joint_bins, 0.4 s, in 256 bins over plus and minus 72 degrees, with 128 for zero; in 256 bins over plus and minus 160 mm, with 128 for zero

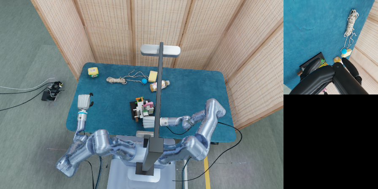R joints 62 -77 1 -108 -105 33 -50, 233 -1 129, 0 0 -100, -26 97 0, 8, tips -27 101 103, -49 109 129, -53 87 95, -55 85 65, -70 83 53. L joints 26 -94 -60 -90 -54 -46 181, 352 422 218, 54 -47 -70, 81 8 57, 42, tips 23 96 121, 45 126 140, 38 76 82, 48 74 63, 62 70 51. Camera -155 32 1297, 47 2 -88, 8 -100 2

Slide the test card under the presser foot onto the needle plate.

131 128 127 132 126 130 134 0 128 128 128 128 128 128 128 128 128 128 128 128 128 128 128 128 128 128 128 128 128 128 116 128 128 128 128 128 128 128 128 128 128 128 128 128 128 128
